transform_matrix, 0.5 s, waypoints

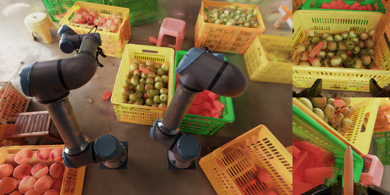R 655 -326 422, 66 22 -72, 68 22 70, 16. L 598 309 457, -5 -61 -79, -100 8 0, 87. Camera -187 24 1305, 51 -1 -86, 0 -100 2
right matrix: -0.310 0.681 0.664 0.655 0.951 0.222 0.216 -0.326 -0.001 0.698 -0.716 0.422; gripper: 0.016
left matrix: -0.059 -0.997 -0.051 0.598 -0.787 0.078 -0.612 0.309 0.614 0.004 -0.789 0.457; gripper: 0.087

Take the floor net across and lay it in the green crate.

right matrix: -0.258 0.697 0.669 0.644 0.966 0.185 0.179 -0.348 0.001 0.692 -0.721 0.418; gripper: 0.000
left matrix: -0.061 -0.997 -0.050 0.598 -0.787 0.079 -0.612 0.309 0.614 0.002 -0.789 0.456; gripper: 0.088
